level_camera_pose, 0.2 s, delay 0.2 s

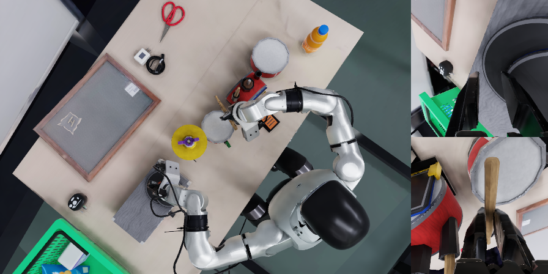R 70 1056 174, -35 93 10, -81 -25 -53, 11. L -171 1073 -53, -55 82 13, 80 57 -20, 24. Camera 1194, 0 100 10, 100 0 0
R517764293465593510419475447011 L457768237445582513580557480024

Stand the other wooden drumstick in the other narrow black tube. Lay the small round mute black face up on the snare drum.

R523740290421560516453459422000 L460769236447584513581555480025
